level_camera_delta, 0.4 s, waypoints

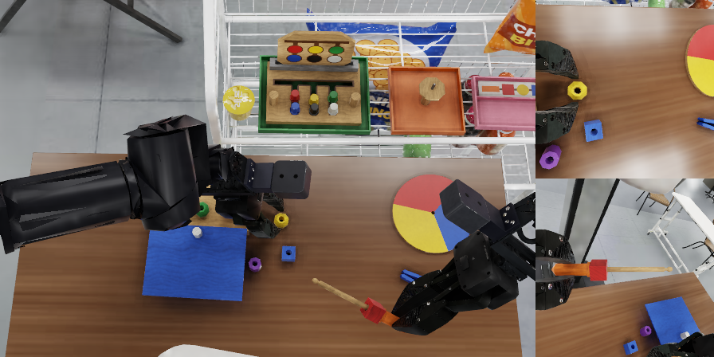R 181 874 78, -65 66 -37, 8 54 84, 16. L 16 1032 259, 40 91 -7, -16 0 -99, 33. Camera 1070, 0 95 31, 100 0 0

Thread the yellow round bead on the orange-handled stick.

R500500500500500500484 L503503500500500500467
